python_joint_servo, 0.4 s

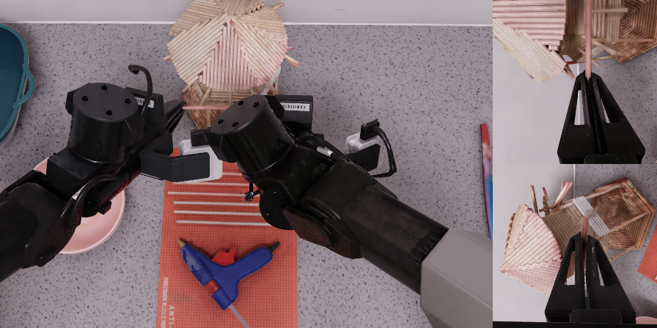R joints 46 119 -99 25 -41 122, 422 -56 197, 76 -8 -65, -65 0 -76, 3. L joints -32 106 -70 -7 4 74, 426 83 194, 69 -41 -59, -65 0 -76, 3. Camera 149 7 857, 30 -2 -95, 0 -100 2
right.servo_j([0.808, 2.070, -1.735, 0.436, -0.713, 2.125])
right.gripper.move(0.003)
left.servo_j([-0.560, 1.845, -1.216, -0.117, 0.062, 1.296])
left.gripper.move(0.003)

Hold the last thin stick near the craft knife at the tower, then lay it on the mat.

right.servo_j([0.813, 2.062, -1.715, 0.420, -0.720, 2.125])
right.gripper.move(0.020)
left.servo_j([-0.568, 1.839, -1.216, -0.105, 0.075, 1.296])
left.gripper.move(0.000)
